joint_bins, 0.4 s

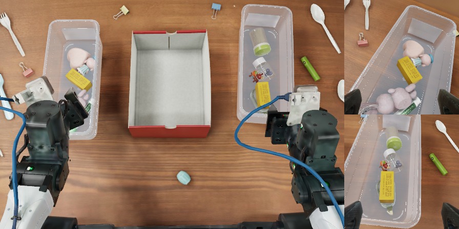R joints 4 43 25 -17 7 -3, 277 -256 164, 82 -7 -57, -2 -99 10, 74. L joints -5 55 25 -3 -15 -22, 309 268 154, 82 20 -53, 34 -92 18, 74. Camera 26 10 906, 31 0 -95, -1 -100 0

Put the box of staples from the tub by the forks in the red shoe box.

133 196 191 74 129 139 136 135 197 202 71 138 90 135
